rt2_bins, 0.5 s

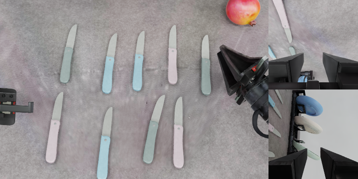R 337 -199 139, 83 56 -2, 2 1 100, 24. L 246 217 123, 44 -2 -90, 7 100 1, 35. Camera 2 -15 723, 41 -2 -91, -1 -100 2

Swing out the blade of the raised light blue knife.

0 128 128 128 128 128 128 184 121 148 132 127 121 132 159
